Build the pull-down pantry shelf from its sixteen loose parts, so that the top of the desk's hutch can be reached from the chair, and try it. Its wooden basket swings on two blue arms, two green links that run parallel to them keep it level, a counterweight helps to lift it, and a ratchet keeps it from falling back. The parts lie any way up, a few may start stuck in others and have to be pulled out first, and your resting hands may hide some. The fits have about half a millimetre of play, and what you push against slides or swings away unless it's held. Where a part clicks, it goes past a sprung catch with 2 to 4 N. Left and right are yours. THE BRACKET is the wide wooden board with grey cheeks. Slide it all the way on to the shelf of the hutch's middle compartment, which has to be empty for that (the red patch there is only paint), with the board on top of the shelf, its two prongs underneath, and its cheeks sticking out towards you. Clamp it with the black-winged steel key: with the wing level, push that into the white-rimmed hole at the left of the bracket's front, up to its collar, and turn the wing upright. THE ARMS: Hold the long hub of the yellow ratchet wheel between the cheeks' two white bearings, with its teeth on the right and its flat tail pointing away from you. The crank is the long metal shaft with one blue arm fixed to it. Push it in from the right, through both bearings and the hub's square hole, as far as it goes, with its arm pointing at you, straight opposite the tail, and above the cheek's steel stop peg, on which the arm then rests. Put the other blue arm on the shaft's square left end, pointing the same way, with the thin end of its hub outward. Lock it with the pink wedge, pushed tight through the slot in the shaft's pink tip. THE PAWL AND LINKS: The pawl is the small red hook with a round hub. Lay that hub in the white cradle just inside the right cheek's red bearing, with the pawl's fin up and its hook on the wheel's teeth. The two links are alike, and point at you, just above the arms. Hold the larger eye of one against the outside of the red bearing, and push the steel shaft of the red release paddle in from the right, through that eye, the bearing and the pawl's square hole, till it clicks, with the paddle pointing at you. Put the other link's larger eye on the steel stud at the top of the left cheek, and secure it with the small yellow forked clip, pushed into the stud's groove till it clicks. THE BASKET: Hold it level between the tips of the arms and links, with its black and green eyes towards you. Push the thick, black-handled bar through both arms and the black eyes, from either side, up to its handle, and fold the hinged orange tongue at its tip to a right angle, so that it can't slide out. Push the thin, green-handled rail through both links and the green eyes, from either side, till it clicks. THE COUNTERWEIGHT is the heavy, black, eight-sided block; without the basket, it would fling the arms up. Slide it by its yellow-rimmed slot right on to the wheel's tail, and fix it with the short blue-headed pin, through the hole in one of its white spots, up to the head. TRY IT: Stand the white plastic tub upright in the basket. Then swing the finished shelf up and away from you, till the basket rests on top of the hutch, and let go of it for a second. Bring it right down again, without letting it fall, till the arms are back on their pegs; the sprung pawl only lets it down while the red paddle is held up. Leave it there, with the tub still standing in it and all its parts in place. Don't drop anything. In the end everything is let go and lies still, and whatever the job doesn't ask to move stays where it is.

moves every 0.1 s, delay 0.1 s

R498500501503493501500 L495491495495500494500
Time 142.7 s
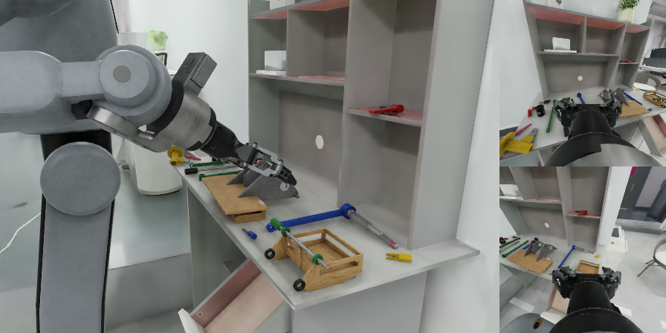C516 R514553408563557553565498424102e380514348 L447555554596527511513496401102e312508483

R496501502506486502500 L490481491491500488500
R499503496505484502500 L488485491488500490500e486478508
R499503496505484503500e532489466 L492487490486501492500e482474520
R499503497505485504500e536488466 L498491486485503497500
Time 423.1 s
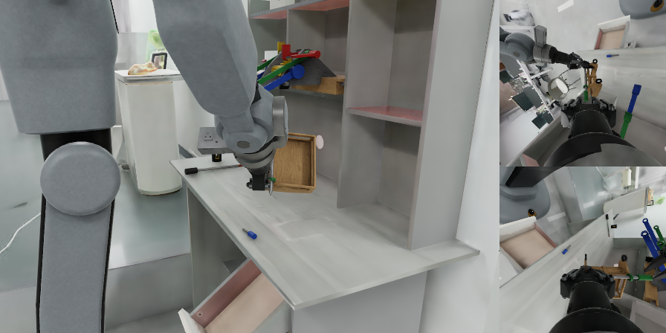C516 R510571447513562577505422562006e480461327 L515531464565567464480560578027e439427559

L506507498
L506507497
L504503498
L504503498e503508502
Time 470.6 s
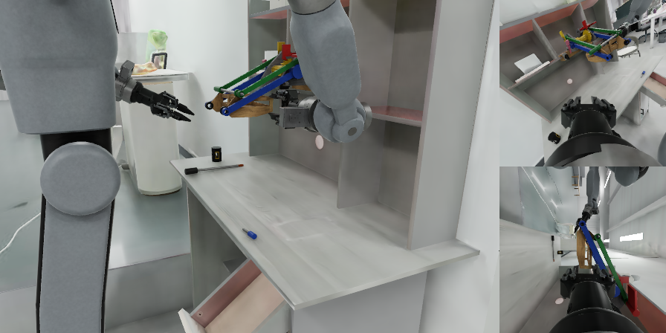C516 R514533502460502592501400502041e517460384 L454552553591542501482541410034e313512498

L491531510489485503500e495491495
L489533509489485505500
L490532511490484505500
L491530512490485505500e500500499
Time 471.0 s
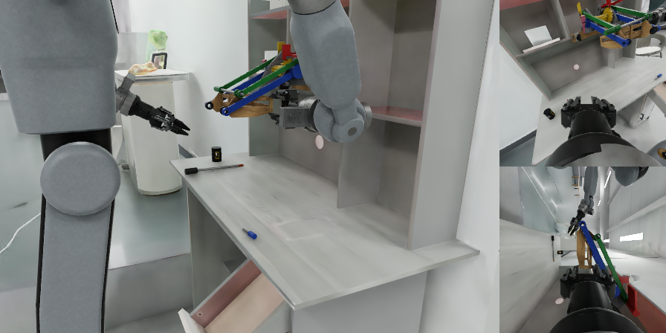C516 R514533502460502592501400502041e517460384 L450566558586549517505524403034e313512493

L490531513490485506500e499499508
L488534513490486507500
L489533513490486507500
L488532516491485508500e506509509
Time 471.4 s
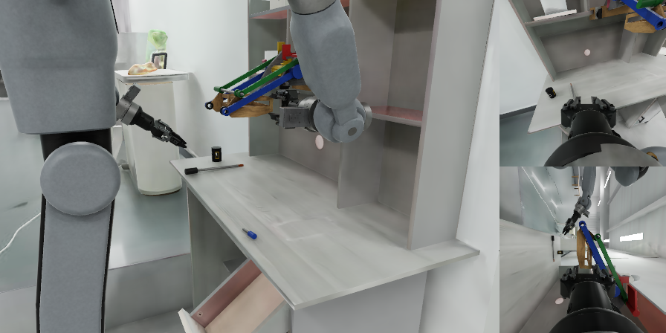C516 R514533502460502592501400502041e517460384 L446577563577558525522512403034e314514493

L493519509495491504500e498499516
L494518507496494504500
L492523510494493506500
L494521511495493506500e505507516
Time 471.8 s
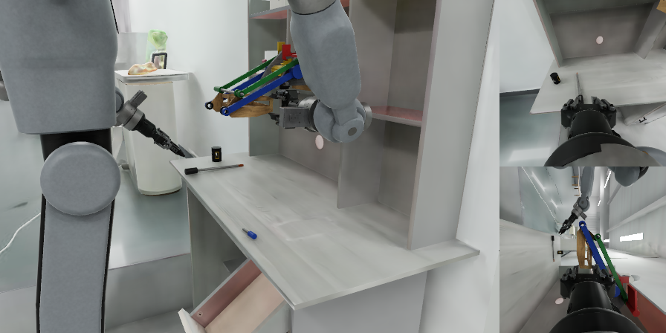C516 R514533502460502592501400502041e517460384 L443586567569566530535505407034e316516497

L496513507498495503500e498498518
L499512503498498502500
L500514503498498502500
L501512506499498502500
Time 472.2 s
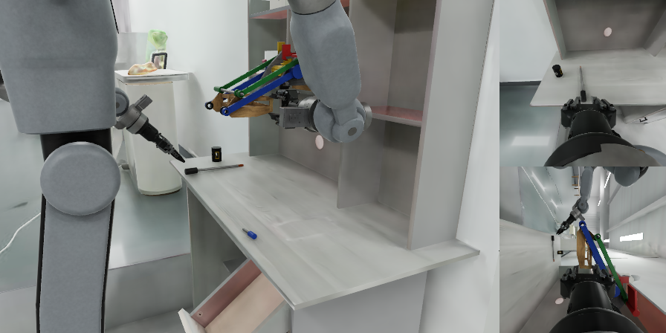C516 R514533502460502592501400502041e517460384 L442591570564570531541503409034e317518502

L500510504e499497519
L500509504499498502500e497493522
L499510502
L500509501
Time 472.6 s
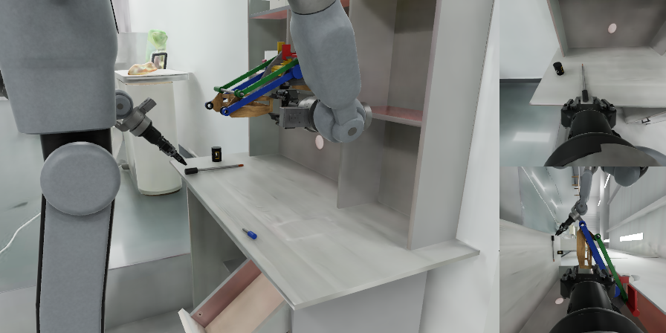C516 R514533502460502592501400502041e517460384 L443595571562572532543503410034e318518508

L500508504499499501500
L500506503e498495516
L499503501e497493515
L497503499
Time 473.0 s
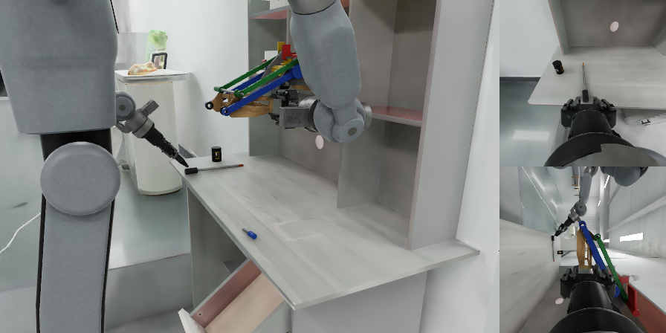C516 R514533502460502592501400502041e517460384 L444596573561573531544502410034e318518511

L497503499
L498502500
L498502500
L498502500
L498502500
L498502500
L498502500
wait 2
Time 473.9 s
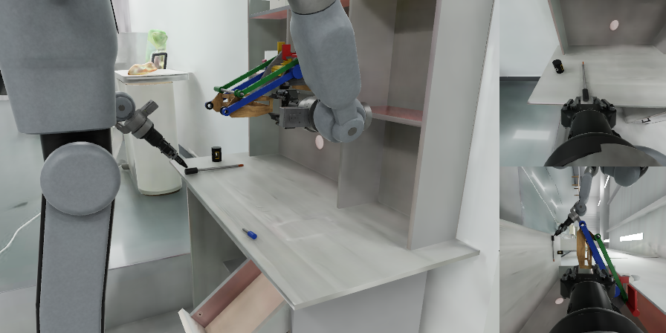C516 R514533502460502592501400502041e517460384 L443597572561573531544502410034e318517512

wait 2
L505507503499499500500
L509512504498498499500
L508509504
L506508503e502497519
L507507504e501494524
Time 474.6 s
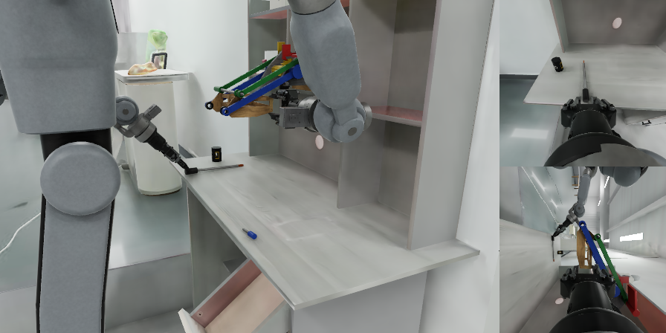C516 R514533502460502592501400502041e517460384 L446600574561573531546500411034e320520513

L505507503500500500500
L503504501
L504503502e501496515
L505504502e502494520
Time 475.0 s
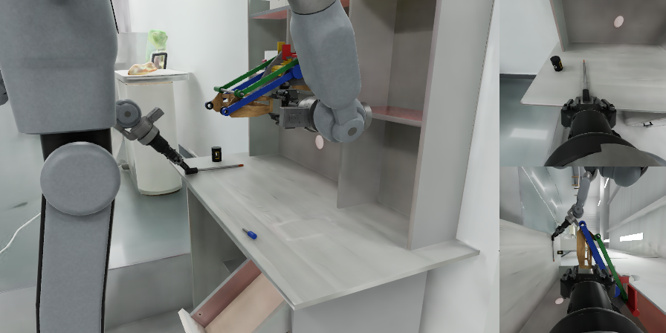C516 R514533502460502592501400502041e517460384 L448603575561573531547499411034e321519520

L504505503
L505506502
L504502502500500500466
L501501500500500501466e501496509
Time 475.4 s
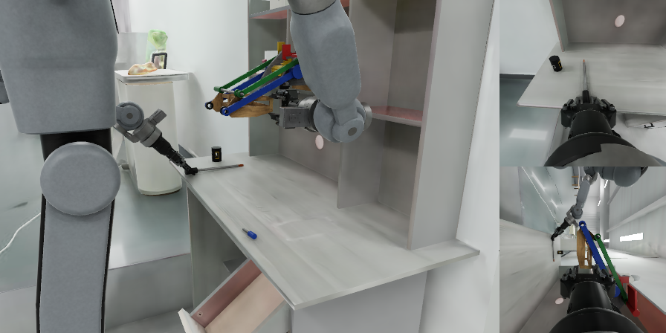C516 R514533502460502592501400502041e517460384 L449604575561573531546500411028e322518524

L500501500500500501479e500496509
L500501500500500500479
L499501499499500500479
hold
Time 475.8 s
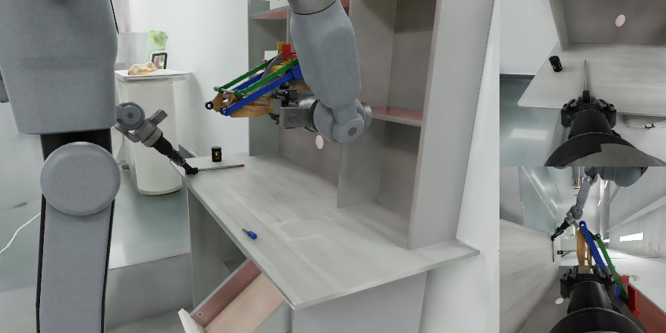C516 R514533502460502592501400502041e517460384 L450604576561573532547500411022e322517526

hold
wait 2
L500488500
L500475500
L503465501e492481515
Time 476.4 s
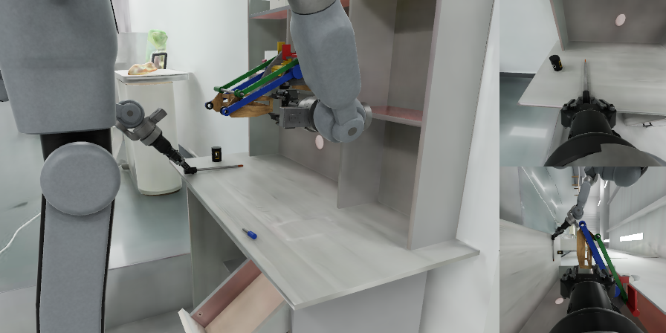C516 R514533502460502592501400502041e517460384 L448601575559574531547499412022e320515528

L504463501501502498490e491475521
L503468500502508499490
L502473498501511499490
L500476499501514499490e494455534
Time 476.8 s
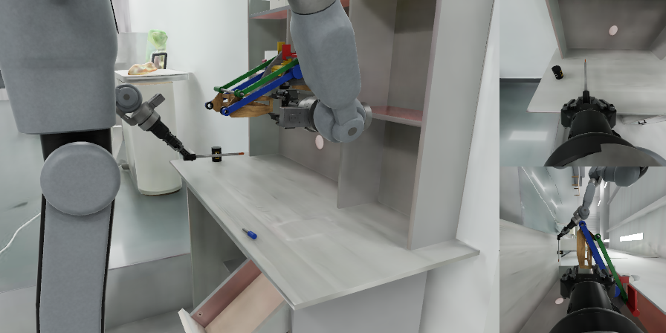C516 R514533502460502592501400502041e517460384 L448590575562574527540499408022e317506534

L499478499501517498490e496448538
L499479500501519499490
L497481501501519500490
L499479502501519499490
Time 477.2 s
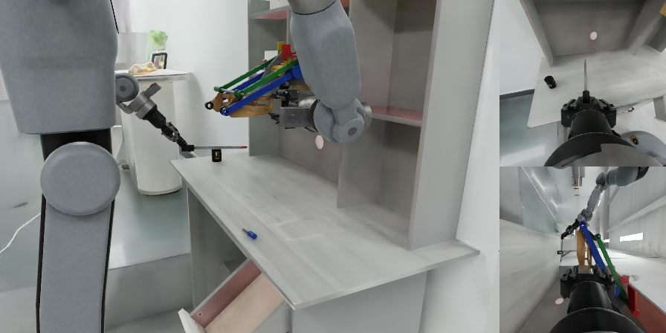C516 R514533502460502592501400502041e517460384 L448580573568573507511498401022e316487547

L499480501501518499490
L499479501501518500490
L500478500501518500490e508482516
L501477501501518499490
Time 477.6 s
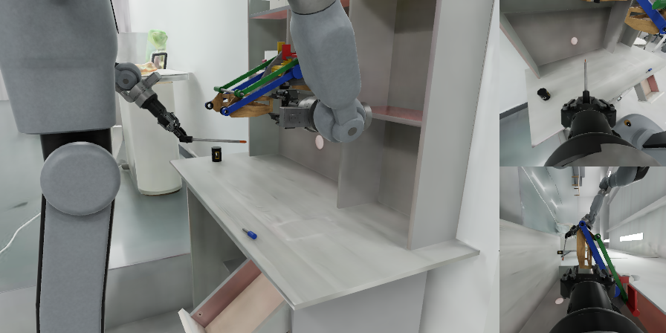C516 R514533502460502592501400502041e517460384 L447573571568573490487498401022e318479553

L501477500501519499490
L501476502501519499490
L501476502501518499490
L501476503501518499490
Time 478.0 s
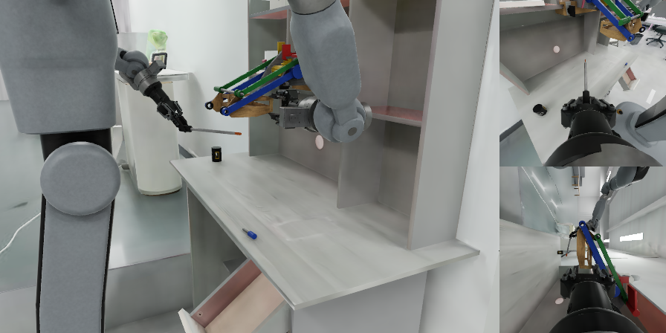C516 R514533502460502592501400502041e517460384 L447564570563572471459498409022e323475559

L501476503500519499490
L502475505501518499490
L501475506501518499490
L502474506501518498490
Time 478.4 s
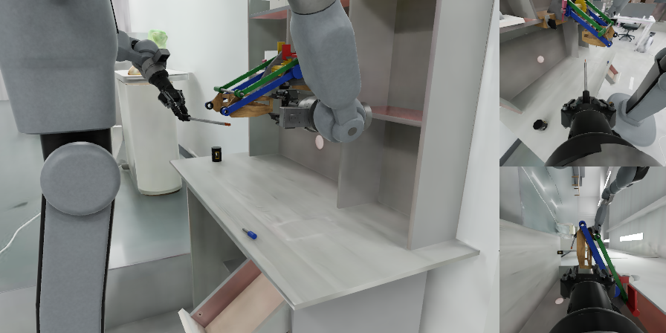C516 R514533502460502592501400502041e517460384 L446553569551571451432498426022e332472568

L503476508501518498490
L503476507501518499490
L504475508500518499490
L505478504500515498490
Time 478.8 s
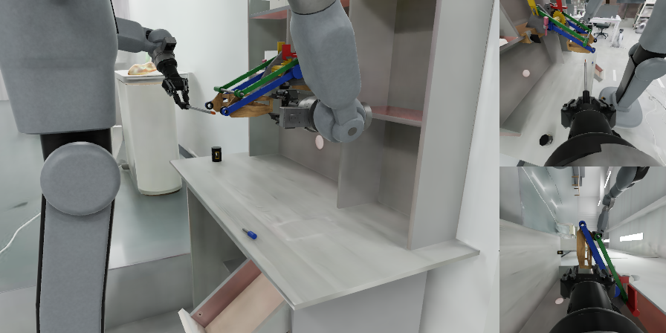C516 R514533502460502592501400502041e517460384 L446544571538571440416498445022e340470574

L506483501501512499490
L506490495501507499490
L507495494
L504498493
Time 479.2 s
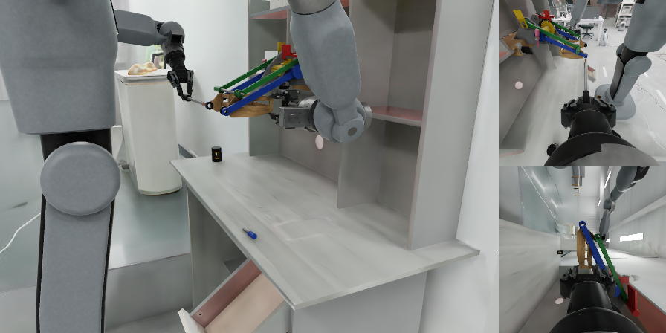C516 R514533502460502592501400502041e517460384 L448539570530571436410500457022e348467578

L504498493
L504498493
L504498493
L503498495
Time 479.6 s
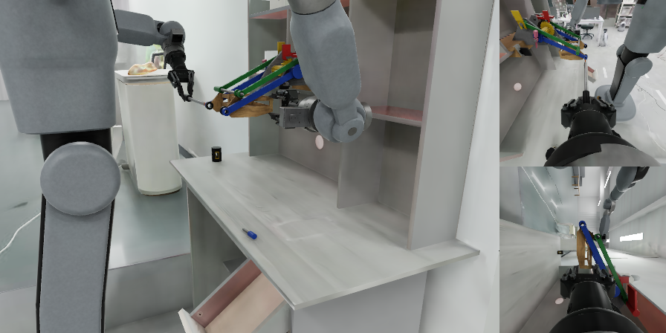C516 R514533502460502592501400502041e517460384 L449539568530571436410499457022e348468578

L502498497
L502498499
L502498500
L502498500
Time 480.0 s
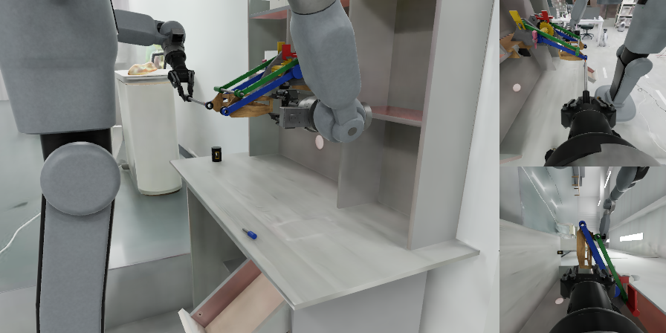C516 R514533502460502592501400502041e517460384 L449538567530571436409500458022e347468578

L502498500
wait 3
R500499500501500499490 L501500499500501500490
R501497500501500498490 L501501498
R500498500
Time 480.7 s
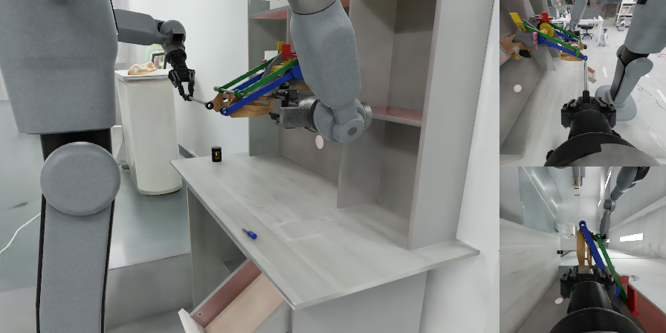C516 R514533502460501592500400502041e517460384 L450538566530571436409500458022e348468578

R500498501
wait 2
L500501498
L500500497
L500500495
L501500494
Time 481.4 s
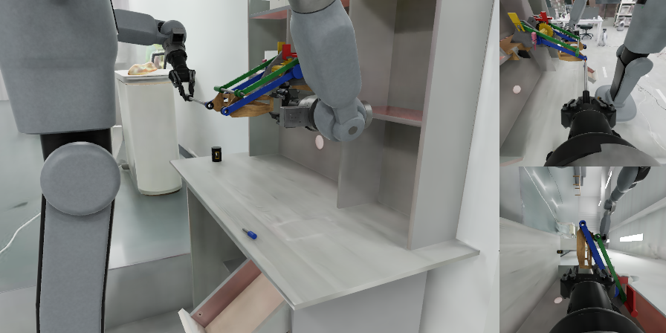C516 R514532502460502592500400502041e517460384 L450538565529571436409500459022e348467578

L502500494
L502501494
L502501494
L502501494
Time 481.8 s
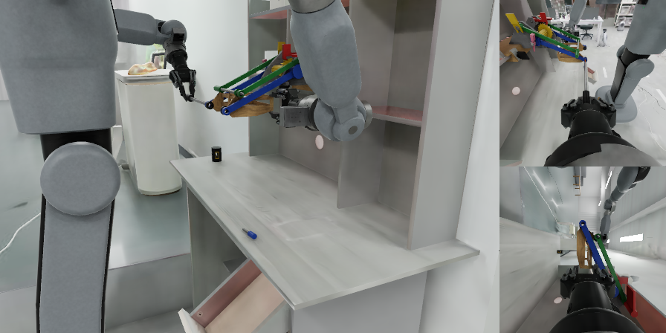C516 R514532502460502592500400502041e517459384 L451538562530571436409501458022e348468578

L502501494
L502501493
L502500493
L502500493
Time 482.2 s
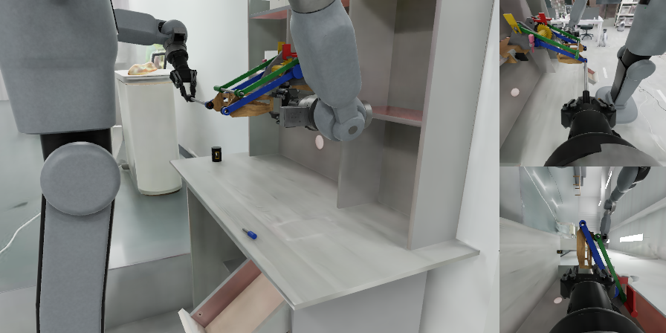C516 R514532502460502592500400502041e517459384 L452538560530571436409500458022e348467578

L503500493
L503501493
L502501493
L502500493
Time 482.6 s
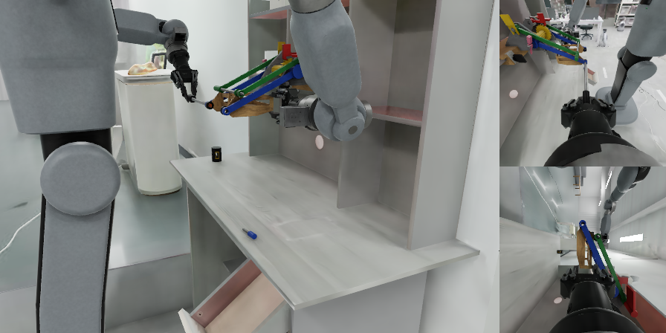C516 R514532502460502592500400502041e517459384 L453538558530571436409500458022e348467579

L502500493
L503501493
L502501496
L501500496
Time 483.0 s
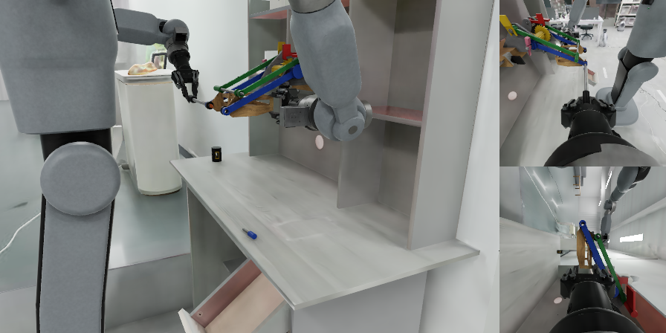C516 R514532502460502592500400502041e517459384 L455538555530571436409501459022e348467579

L502500494
L502500494
L502500494
L502500494
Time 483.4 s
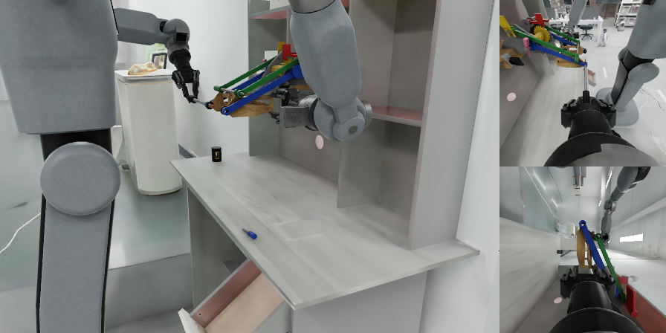C516 R514532502460502592500400502041e517459384 L456538553530571436409500458022e349467579

L502500494
L502501494
L502501493
L502500494
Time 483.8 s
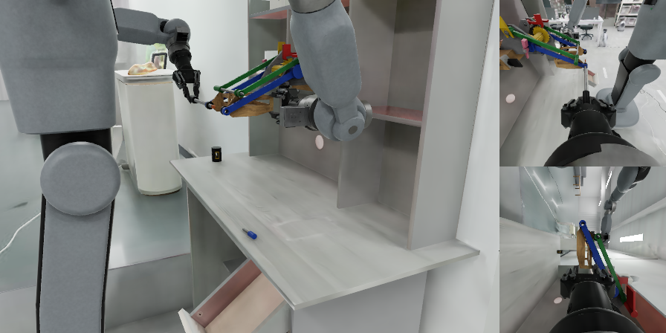C516 R514532502460502592500400502041e517459384 L456538551530571436409501458022e349467579

L502500494
L502500493
L502500494
L502501494
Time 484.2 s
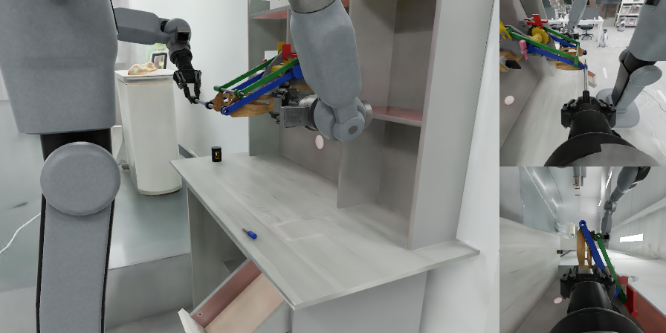C516 R514532502460502592500400502041e517459384 L458538548530571436409501458022e349467579

L502501493
L502500494
L502500494
L503500493
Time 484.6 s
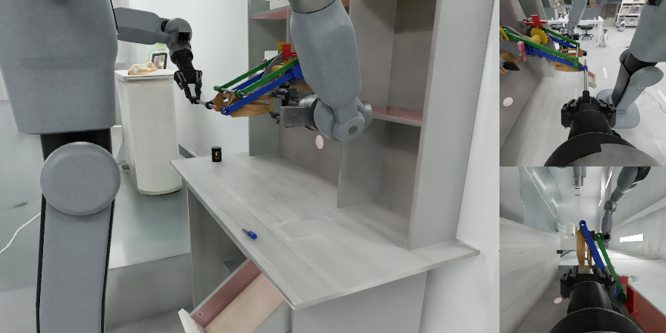C516 R514532502460502592500400502041e517459384 L459538546530571436409500458022e350467580

L502500493
L502500494
L502501494
L502501494
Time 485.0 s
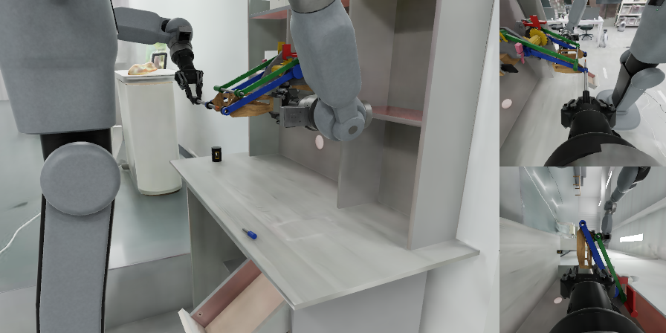C516 R514532502460502592500400502041e517459384 L460538544530571436409500458022e351466580

L502500494
L502500493
L502500494
L502500494
